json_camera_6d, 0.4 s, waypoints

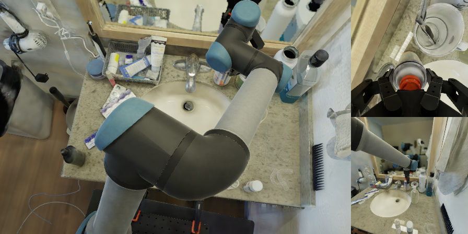R 191 -191 997, 0 30 95, 40 88 -28, 61. Camera 1014, 0 -30 -95
{"arm": {"position": [0.191, -0.191, 0.997], "rotation": [0.918, -0.378, 0.119, 0.396, 0.875, -0.278], "gripper": 0.061}}

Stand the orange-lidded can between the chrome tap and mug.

{"arm": {"position": [0.190, -0.189, 1.002], "rotation": [0.914, -0.384, 0.130, 0.405, 0.872, -0.273], "gripper": 0.021}}
